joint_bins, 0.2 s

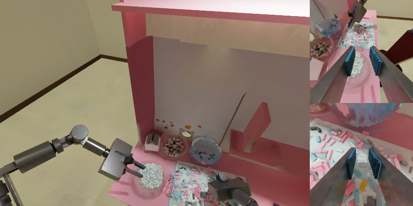R joints 93 -83 54 77 -17 -42 -140, 364 -299 43, 62 8 -78, 13 -99 0, 24. L joints -121 -74 147 -73 -89 59 79, 342 69 190, -18 -80 -57, -98 22 0, 29. Torso joints 277. Base. Camera 57 0 840, 75 1 -66, 0 -100 -1

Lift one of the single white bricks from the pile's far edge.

128 127 128 121 125 133 130 85 128 128 128 128 128 128 128 93 128 128 128 128
